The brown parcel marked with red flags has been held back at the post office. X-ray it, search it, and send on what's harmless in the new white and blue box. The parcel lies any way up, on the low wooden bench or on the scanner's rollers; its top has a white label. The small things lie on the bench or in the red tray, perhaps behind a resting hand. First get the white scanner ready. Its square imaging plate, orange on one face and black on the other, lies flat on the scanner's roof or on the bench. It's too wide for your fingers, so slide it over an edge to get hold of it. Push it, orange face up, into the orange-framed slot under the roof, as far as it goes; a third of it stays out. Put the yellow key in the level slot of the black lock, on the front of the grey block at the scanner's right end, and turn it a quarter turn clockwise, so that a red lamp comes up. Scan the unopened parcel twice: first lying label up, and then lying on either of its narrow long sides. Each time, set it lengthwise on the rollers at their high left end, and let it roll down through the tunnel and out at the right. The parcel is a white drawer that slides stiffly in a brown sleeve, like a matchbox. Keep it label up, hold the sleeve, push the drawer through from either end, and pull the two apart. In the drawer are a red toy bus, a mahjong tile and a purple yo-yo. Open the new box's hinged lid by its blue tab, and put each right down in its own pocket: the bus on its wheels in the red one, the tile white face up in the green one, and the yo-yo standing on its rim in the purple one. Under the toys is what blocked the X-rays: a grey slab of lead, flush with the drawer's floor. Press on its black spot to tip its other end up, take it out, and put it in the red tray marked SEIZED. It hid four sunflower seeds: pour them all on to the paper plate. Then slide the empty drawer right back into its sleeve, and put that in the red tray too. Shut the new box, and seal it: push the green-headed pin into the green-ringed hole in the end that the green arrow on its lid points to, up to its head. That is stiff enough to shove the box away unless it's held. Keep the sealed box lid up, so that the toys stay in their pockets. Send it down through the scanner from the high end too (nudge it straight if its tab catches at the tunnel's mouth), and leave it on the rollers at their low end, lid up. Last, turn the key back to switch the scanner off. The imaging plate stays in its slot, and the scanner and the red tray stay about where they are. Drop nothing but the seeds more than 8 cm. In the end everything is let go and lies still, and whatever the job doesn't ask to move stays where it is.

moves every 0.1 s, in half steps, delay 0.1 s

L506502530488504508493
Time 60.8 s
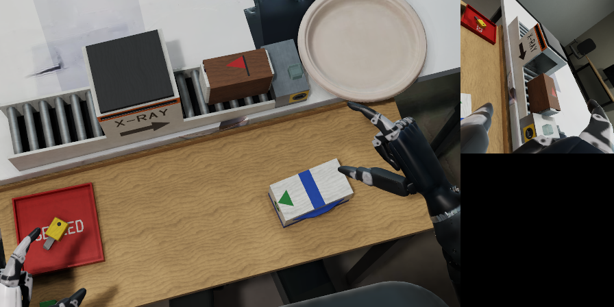C571 R541740336407521529503426567090e601764251 L445736293573515566458434562094e439757189

L513502558477508514493
L515492550485510513500
L516484552487512516500
L518496563478512518500
L514492552485508513500
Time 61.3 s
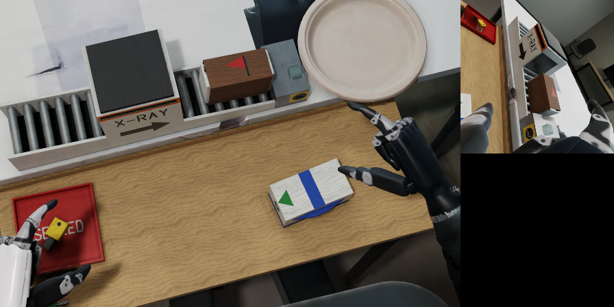C571 R541740336407521529503426567090e601764251 L448739305575536556469445577090e430756201

L514486554487510514494
L516496562476510518494
L512490553485508515500
L514484556487510514500
L516496564479512516500e485474607
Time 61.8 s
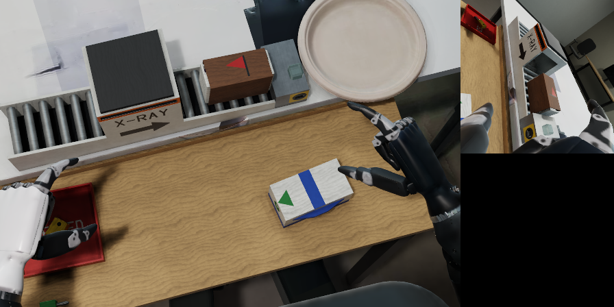C571 R541740336407521529503426567090e601764251 L451738317574550545480453586084e421751219

L512494553483508513500e499484589
L515480558486508511493
L518492565479510516493
L514490554485508513500e508474587
L513484558485508513500e517472589
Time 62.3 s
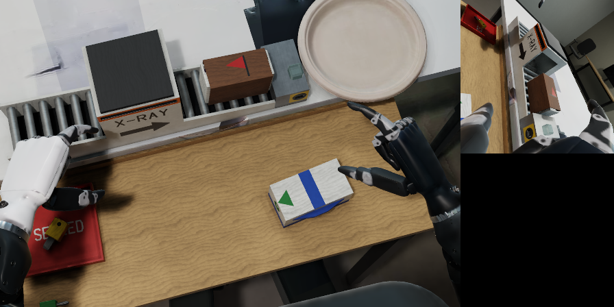C571 R541740336407521529503426567090e601764251 L454739330569567528492468595077e419744240

L520494567477510512500
L520492555484508511500
L516484552488508512500
L515492550484510511500e521458571
L517498550484508511500e525458570
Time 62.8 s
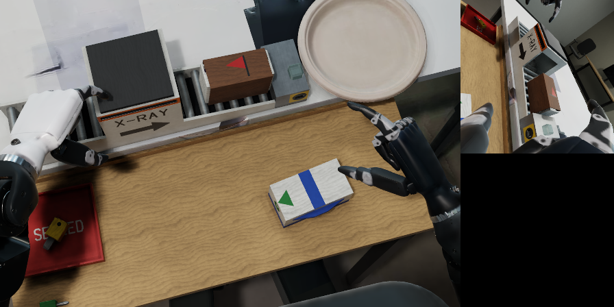C571 R541740336407521529503426567090e601764251 L456740342563577512500484599077e421735258

L517488536493506507500
L513494527493506507500
L507498526491504506500
L510500524491504506500
L510496520493504505500
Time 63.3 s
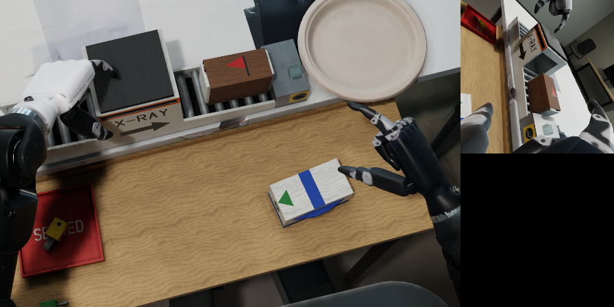C571 R541740336407521529503426567090e601764251 L458739350558582502505493600077e425728269

L509496516493504505500
L507498516493504503500
L507498516495504503500
L510500514495502503500e501474516
L509500508e496478509
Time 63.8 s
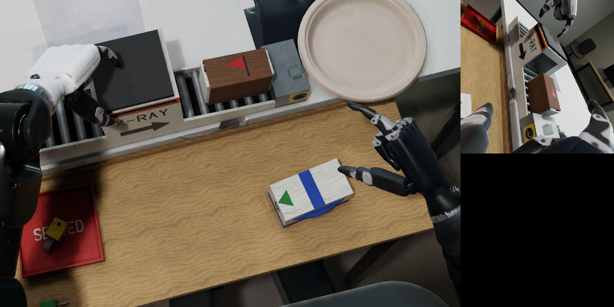C571 R541740336407521529503426567090e601764251 L460740355555584496508500600077e427723275

L504498503
L496496501
hold
hold
hold
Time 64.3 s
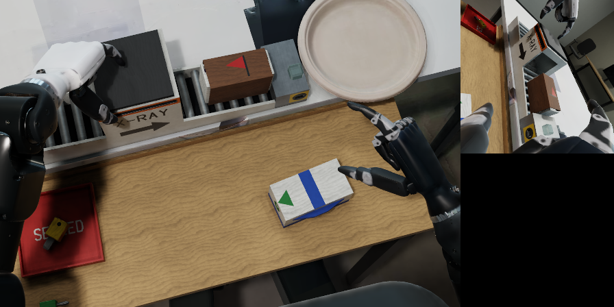C571 R541740336407521529503426567090e601764251 L460739355554584495509500600077e427721276

hold
hold
L500508500
L500518500
L502526498
L500530498
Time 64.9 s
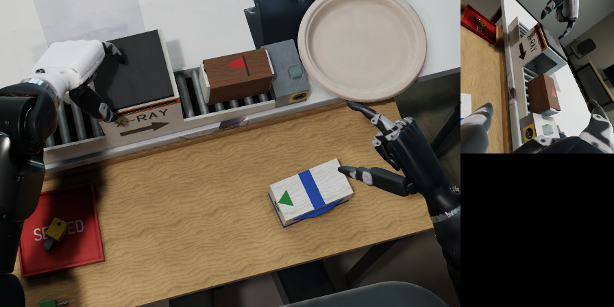C571 R541740336407521529503426567090e601764251 L460740356554584497508499600077e427721275

L502530498
L504528499
L491520494
L478514490
L468514488
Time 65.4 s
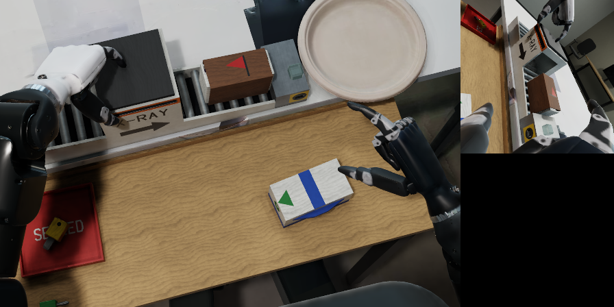C571 R541740336407521529503426567090e601764251 L460743356555584497509497600077e426723274

L460514486
L458514486e473490483
L458514486e473488483
L456514485495500503500
L460512486
